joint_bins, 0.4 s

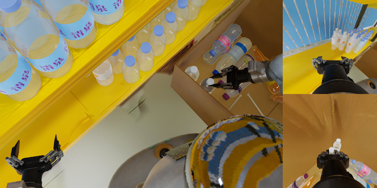R joints -69 55 25 66 -6 15 -55, 315 -287 226, 29 63 -72, 90 -43 0, 28. L joints 108 -79 -72 -135 -16 34 41, 301 333 564, 78 -20 -59, -25 -97 1, 104. Camera 93 102 1561, 21 -9 -97, -38 -92 0

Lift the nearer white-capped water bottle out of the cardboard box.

120 124 132 143 132 120 126 0 128 128 128 128 128 128 128 255
